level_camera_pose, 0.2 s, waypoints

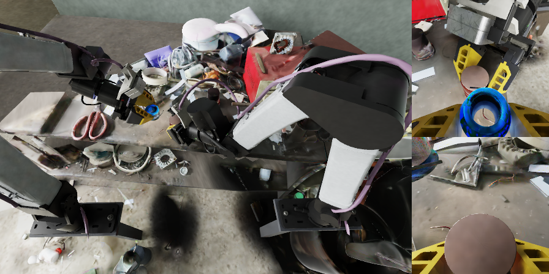R -83 506 355, -67 50 55, 63 0 78, 43. L -150 435 350, 85 51 -8, -8 -2 -100, 37. Camera 547, 1 85 52, 100 -1 0
R479626339433550555563500578043 L462609337585551492492498400037

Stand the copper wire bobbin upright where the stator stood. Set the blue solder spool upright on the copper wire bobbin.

R479627339433551554563499578000 L469608339585552490490499401000
